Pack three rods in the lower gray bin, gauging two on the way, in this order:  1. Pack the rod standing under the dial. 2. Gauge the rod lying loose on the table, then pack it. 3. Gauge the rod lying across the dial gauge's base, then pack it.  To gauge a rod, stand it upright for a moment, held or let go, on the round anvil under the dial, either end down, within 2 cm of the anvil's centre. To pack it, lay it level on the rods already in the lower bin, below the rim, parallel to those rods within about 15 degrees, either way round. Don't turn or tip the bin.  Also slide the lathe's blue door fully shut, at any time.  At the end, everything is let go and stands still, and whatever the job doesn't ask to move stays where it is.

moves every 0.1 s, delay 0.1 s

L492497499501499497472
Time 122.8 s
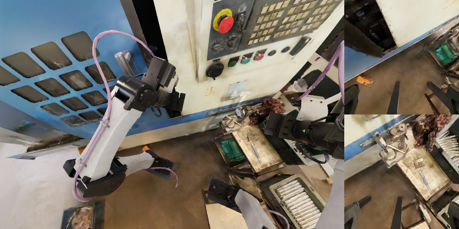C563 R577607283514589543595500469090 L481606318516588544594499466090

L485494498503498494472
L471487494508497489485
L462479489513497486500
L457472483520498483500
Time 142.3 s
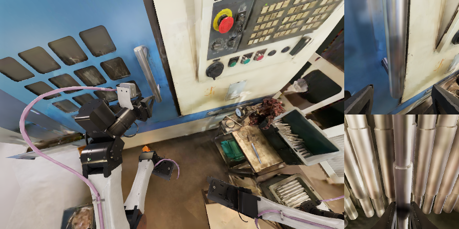C563 R635723197484598492539499408013 L460586313539532587592488463059

R497502501501500501511
R497499502
R497499502
R497499502
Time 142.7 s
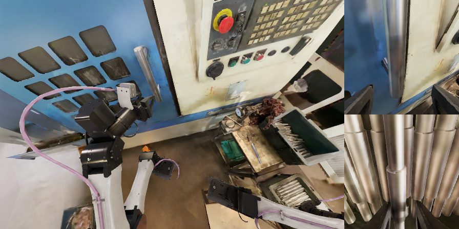C563 R636724197485598491539498408025 L460586313539532587592488463059

R497499502
R497499502
R497491502
R497482502
R496465505
R495447507
R495430517500495501511
R498419524500490498511
R490427538500480499505
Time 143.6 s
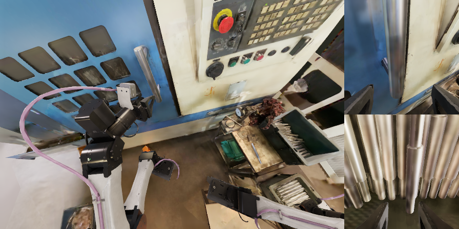C563 R633715201483598492542500409033 L460586313539532587592488463059

R479441547500472501500
R470456550500467502500
R467463548499465502500
R472468545499464500500
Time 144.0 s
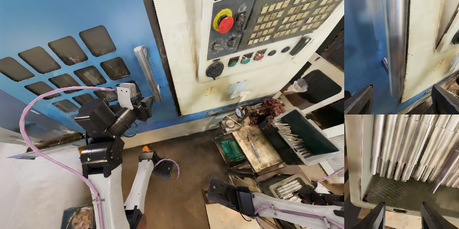C563 R627701218486598489566501425035 L460586313539532587592488463059

R480472545499464497500
R485481548499463496500
R487487550499463496500
R490496555499464496500
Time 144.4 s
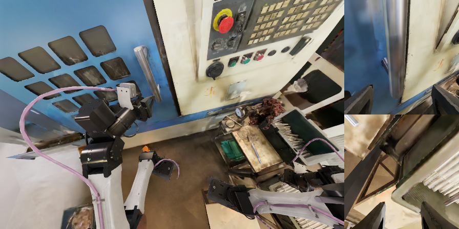C563 R616699236489598486590504457035 L460586313539532587592488463059

R493501558500465495500
R492508558500468496500
R488515555499470497500
R491521541498477498500
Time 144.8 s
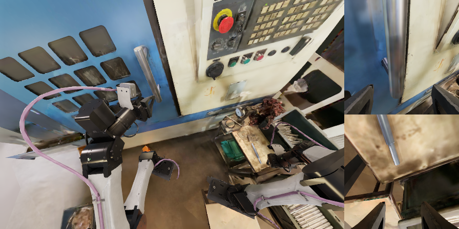C563 R610703257496599484600503495035 L460586313539532587592488463059

R498523531499483496500
R506519517500491496500
R511514507500496495500
R514502504500499495500
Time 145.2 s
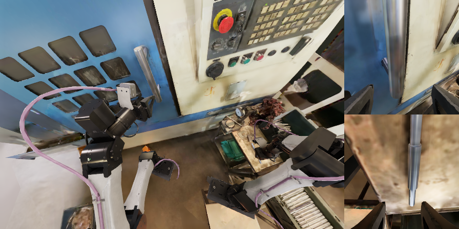C563 R604714267498598483599504514035 L460586313539532587592488463059

R515494503500500495500
R513490502500500496500
R511489501500500497500
R509489499
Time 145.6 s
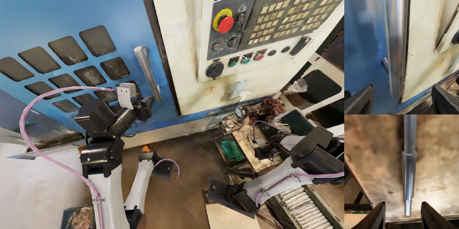C563 R605716267500599484599502514035 L460586313539532587592488463059

R509489498
R508489499
R506490500
R504491499
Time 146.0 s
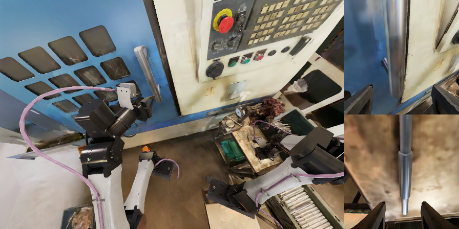C563 R606716268501599484599501515035 L460586313539532587592488463059

R503492499
R503495500
R501498500
hold
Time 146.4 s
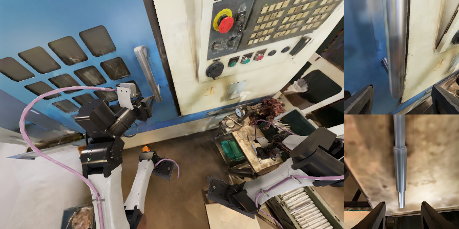C563 R607714267502599483599500515035 L460586313539532587592488463059

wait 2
R499508500
R499516500
R498522500
R497528500
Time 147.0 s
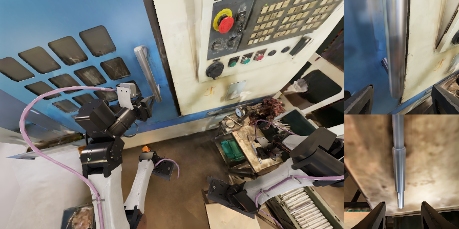C563 R608714268503599484599500515035 L460586313539532587592488463059

R496528499
R497525500
R499518501
R499514501
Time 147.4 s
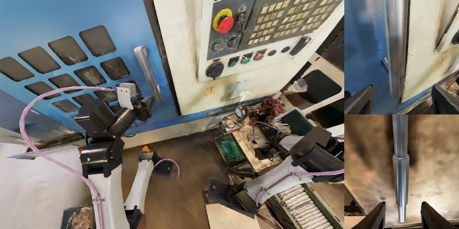C563 R607720267502599483599500515035 L460586313539532587592488463059

R498511500
R497511499
R496511499
R496509498
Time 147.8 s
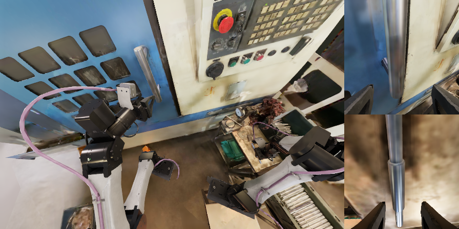C563 R608721268503599484599500515035 L460586313539532587592488463059

R497505499
R499502501
hold
hold
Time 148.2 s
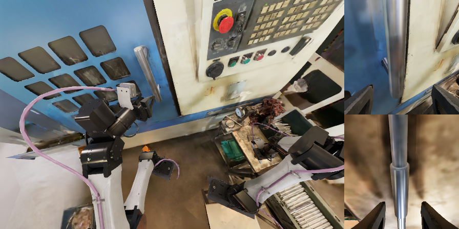C563 R607723267502599484599500515035 L460586313539532587592488463059

hold
R499500499499500500464
R499500499499500500464
R499500499499500500486
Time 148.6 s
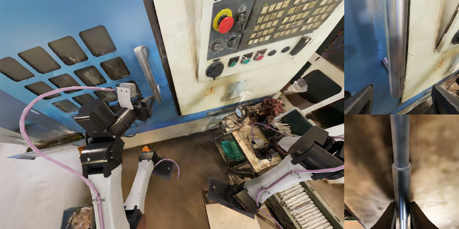C563 R607723267502599484599500515013 L460586313539532587592488463059

R499500499500500500488
R500500499500500500488
R499500499499500500488
R500491500
R499483500500500500490
R496469505505499503490
R493454511510499505490
R488448524520497508490
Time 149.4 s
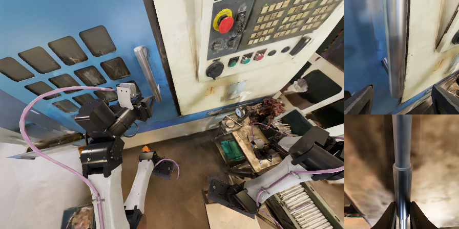C563 R606720267501599483599502515013 L460586313539532587592488463059

R482451534528494511490
R475459537533492514490
R471463537536491516490
R473464542539490515490
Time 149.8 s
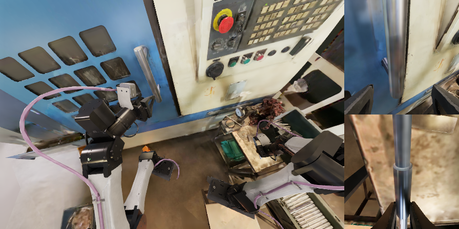C563 R602708274492600505598506519013 L460586313539532587592488463059

R479463549542491512490
R483465555545491509490
R485466558546492508490
R486469557547492508490
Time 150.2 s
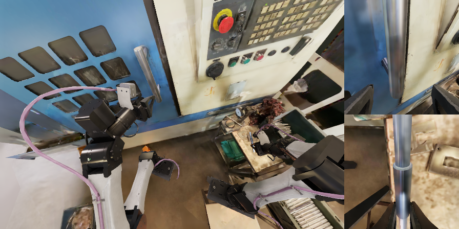C563 R594702284477591535595513528013 L460586313539532587592488463059

R487471557548492508490
R482476552547491510490
R476480546546489512490
R473477538545488512490
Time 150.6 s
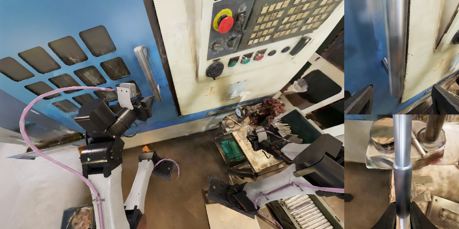C563 R589700297468569564593510537013 L460586313539532587592488463059

R471473532544486512490
R474469524539487509490
R479468517533488507490
R486470511525491504490
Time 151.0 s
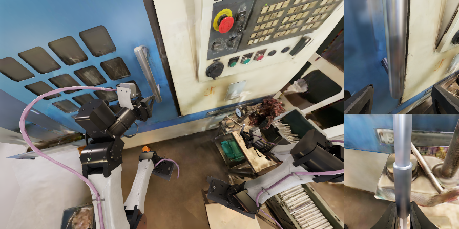C563 R582700304455543578588508546013 L460586313539532587592488463059

R491474507518493503490
R493479504513495502490
R493483503510495502490
R493485502508496503490
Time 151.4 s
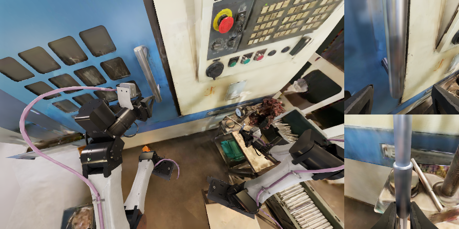C563 R581696306452533582587502550013 L460586313539532587592488463059

R493486501507496503490
R494488501506496502490
R495491500505497502490
R497493501503498501490
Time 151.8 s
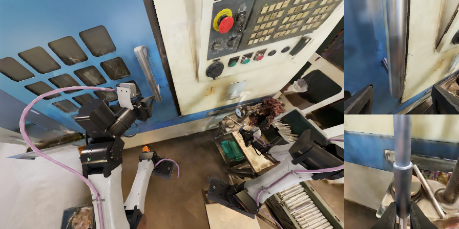C563 R579694306450528582585502552013 L460586313539532587592488463059

R499496501
R500498500
hold
hold
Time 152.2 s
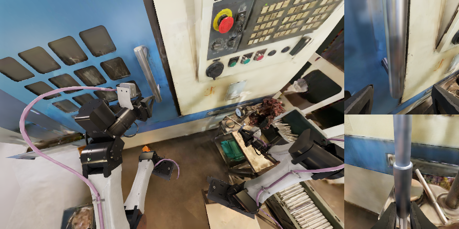C563 R578693306448526582585502553013 L460586313539532587592488463059

hold
hold
R502499501
R502499501
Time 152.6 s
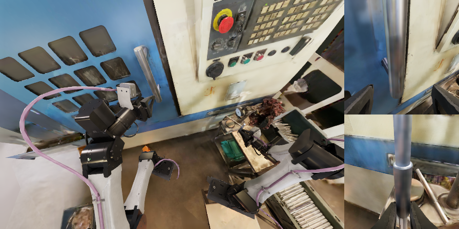C563 R578693306448526581585503553013 L460586313539532587592488463059

R502499501
R502499501
R502499501
R498500507502500499490
R493500514504499500490
R488502521505498501490
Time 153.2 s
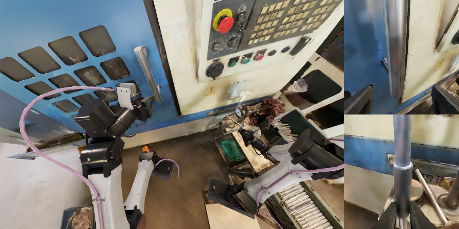C563 R578693307448525582584501554013 L460586313539532587592488463059

R483506525505498502490
R481509524503499504490
R484506525503500503490
R490504524502502501490
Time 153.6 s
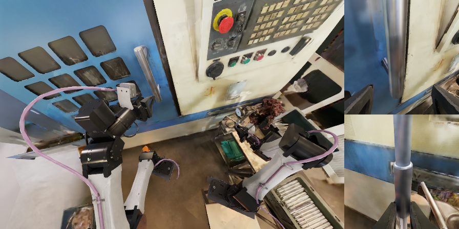C563 R572693313444520580582500558013 L460586313539532587592488463059

R495505523502503499490
R500510516500505499490
R502515511499505500490
R503517506498505500490
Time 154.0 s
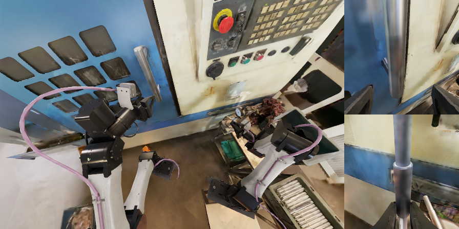C563 R568693319442518580581498559013 L460586313539532587592488463059

R503518504498504500490
R503514503499504500490
R502512503499504500490
R502511502499504499490
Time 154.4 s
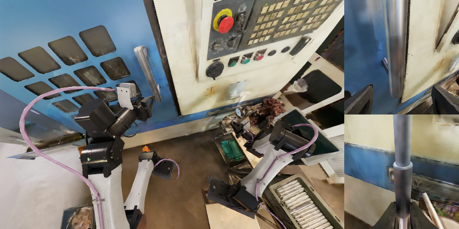C563 R568695320443518580581499558013 L460586313539532587592488463059

R502510502499503499490
R502510502498503499490
R502510502498503499490
R501509501499503500490
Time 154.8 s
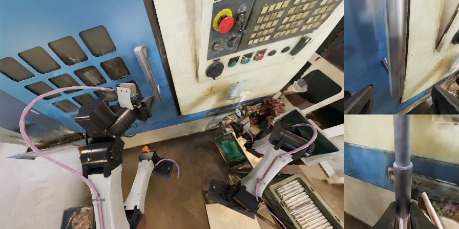C563 R569696320444518581582499558013 L460586313539532587592488463059

R501507500
R501505500
R501505500497502501490
R500505499497502501490
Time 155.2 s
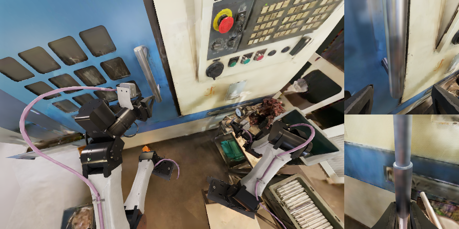C563 R569696320444517581582497557013 L460586313539532587592488463059

R500505499497501501490
R500505499497501501490
R500505499497501501490
R500504499
R500504499
R500504499
R500503499
R500503499
R500503499
R500503499
R500503499
R500503499
R500503499
R499497498
R499491496
R500490489
R503489482
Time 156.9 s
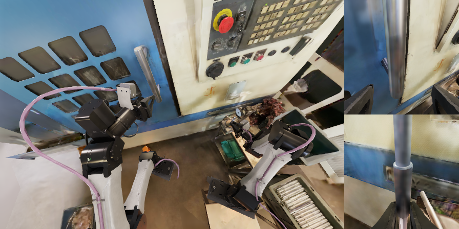C563 R569696320446519582583498556013 L460586313539532587592488463059

R508488472500500499490
R513486463499501498490
R520485461497503497490
R522481464498503495490
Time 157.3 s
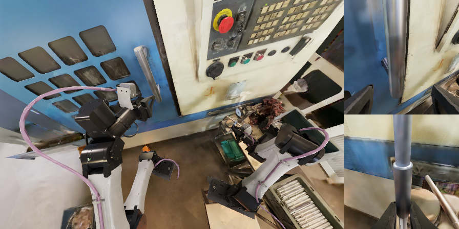C563 R570698311449526582586506551013 L460586313539532587592488463059

R531474471496506491490
R536472471492509491490
R540473471486515491490
R542476471483519492490
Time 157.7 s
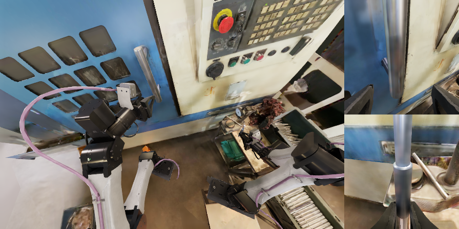C563 R581694300461541582591508540013 L460586313539532587592488463059

R539478466480522494490
R540479464479523494490
R541480458479526495490
R541481454479527496490
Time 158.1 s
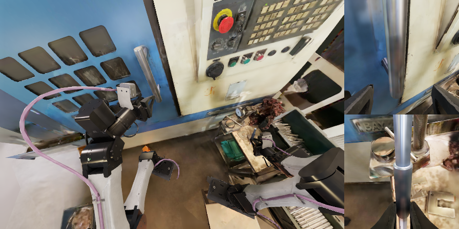C563 R592691288483564574598508516013 L460586313539532587592488463059

R541483449479529498490
R542485446480529499490
R546486443481530500490
R552486443482531500490
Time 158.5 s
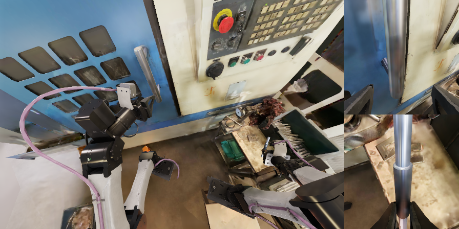C563 R603689270502584555599507485013 L460586313539532587592488463059

R559486443484530501490
R562487442486530501490
R560493440488528503490
R554502439490527505490
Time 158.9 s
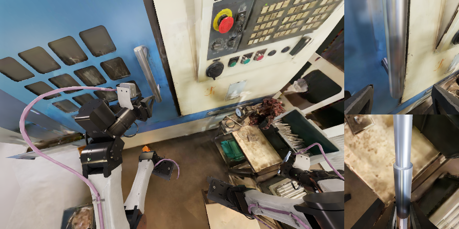C563 R619688250512594531589504454013 L460586313539532587592488463059

R546506436491526507490
R543506435492526506490
R538505432492525506490
R534505430492525505490
